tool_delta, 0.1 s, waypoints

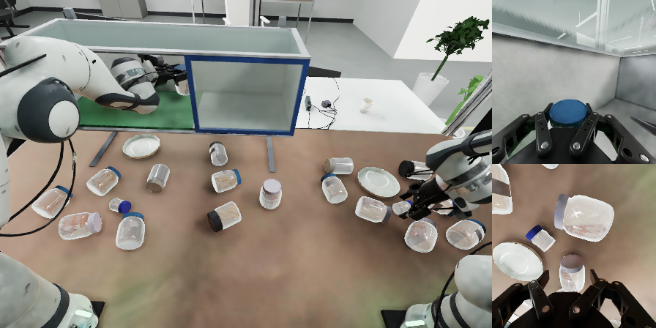R 604 710 501, -29 94 17, -42 3 -91, 88. L -254 427 1006, 64 8 77, 77 1 -64, 73. Camera 822, 2 71 71, 100 -3 0

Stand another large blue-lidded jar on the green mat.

R500500500501500500500 L485488507502495499489
